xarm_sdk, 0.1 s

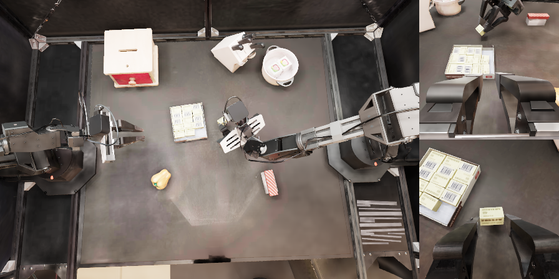R 101 -46 48, 59 44 -68, 56 -83 -6, 31. L 55 205 123, 10 -90 -43, -99 -11 1, 13. Camera -146 15 917, 22 -1 -98, -4 -100 0
right.set_servo_cartesian([101.4, -46.4, 47.6, -175.4, -46.8, 30.4])
right.set_gripper_position(442)
left.set_servo_cartesian([54.6, 205.5, 123.1, 178.7, -64.8, -82.2])
left.set_gripper_position(192)

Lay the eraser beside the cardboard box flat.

right.set_servo_cartesian([104.3, -49.8, 34.7, -178.2, -46.2, 32.5])
right.set_gripper_position(277)
left.set_servo_cartesian([54.7, 205.6, 123.0, 178.6, -64.8, -82.3])
left.set_gripper_position(202)
